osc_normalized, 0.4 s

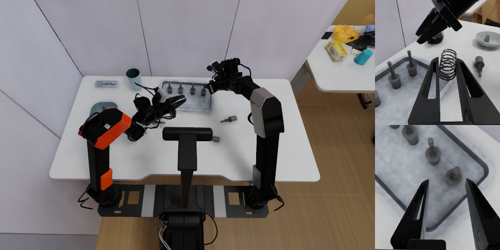R 487 -116 134, 56 50 -66, 66 -75 -2, 39. L 360 2 183, 51 -86 0, -86 -51 0, 17. Camera -163 -8 873, 49 -1 -87, 1 -100 2

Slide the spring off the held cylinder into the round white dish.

[-0.211, 0.088, 0.195, -0.055, 0.064, -0.040, 0.20, 0.021, -0.054, -0.051, -0.001, 0.008, 0.036, 0.93]
